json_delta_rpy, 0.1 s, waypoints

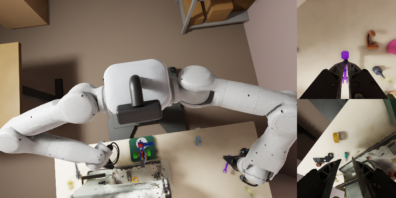R 265 -259 48, 21 -21 -96, 69 73 0, 36. L 365 439 46, 6 -1 -100, 52 86 2, 7. Camera 113 18 1047, -16 2 -99, 14 99 0

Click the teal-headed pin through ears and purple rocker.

{"right": {"position": {"x": 1.0, "y": -2.1, "z": -5.0}, "rotation": {"roll": -0.1, "pitch": -0.1, "yaw": -0.5}}, "left": {"position": {"x": 0.2, "y": -0.2, "z": 0.3}, "rotation": {"roll": -0.1, "pitch": 0.0, "yaw": 0.1}, "grip": 0.00}}
